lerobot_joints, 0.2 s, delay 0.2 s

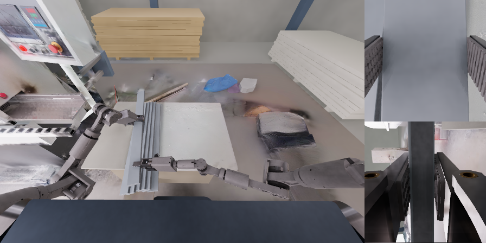R joints -73 106 39 -70 98 19 -5, 302 227 170, 8 96 -25, 4 -26 -97, 15. L joints 57 100 -81 -95 -5 89 -47, 586 290 172, 51 -14 -85, 17 -95 26, 60. Torso joints 103. Base. Head 0 49. Camera 59 1 793, 65 0 -76, 1 -100 1
{"right_j1.pos": -72.7, "right_j2.pos": 106.0, "right_j3.pos": 39.0, "right_j4.pos": -69.7, "right_j5.pos": 98.5, "right_j6.pos": 19.0, "right_j7.pos": -5.4, "right_grip.pos": 18, "left_j1.pos": 56.6, "left_j2.pos": 100.2, "left_j3.pos": -80.6, "left_j4.pos": -94.6, "left_j5.pos": -5.1, "left_j6.pos": 89.4, "left_j7.pos": -47.0, "left_grip.pos": 74, "t1.pos": 103.0, "forward.pos": 0.0, "left.pos": 0.0, "turn_left.pos": 0.0, "pan.pos": 0.0, "tilt.pos": 48.6}

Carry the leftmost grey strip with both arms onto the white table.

{"right_j1.pos": -89.3, "right_j2.pos": 102.7, "right_j3.pos": 49.8, "right_j4.pos": -75.1, "right_j5.pos": 110.8, "right_j6.pos": 31.9, "right_j7.pos": -28.4, "right_grip.pos": 0, "left_j1.pos": 50.3, "left_j2.pos": 105.9, "left_j3.pos": -67.5, "left_j4.pos": -84.9, "left_j5.pos": 0.7, "left_j6.pos": 90.7, "left_j7.pos": -56.6, "left_grip.pos": 24, "t1.pos": 103.0, "forward.pos": 0.0, "left.pos": 0.0, "turn_left.pos": 0.0, "pan.pos": 0.0, "tilt.pos": 48.6}
